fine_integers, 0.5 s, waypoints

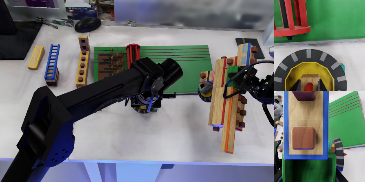R 396 -257 213, 70 53 -48, 16 -78 -61, 52. L 408 -21 47, 37 5 -93, 10 -100 -2, 20. Camera -10 8 700, 57 0 -82, 7 -100 5
39580,-25710,21343,-22490,1367,-10087,5165,40826,-2060,4741,-30481,-1447,-5876,2029

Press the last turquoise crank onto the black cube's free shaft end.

39565,-25708,21336,-22486,1364,-10064,1102,40881,-2119,4755,-30528,-1430,-5832,0
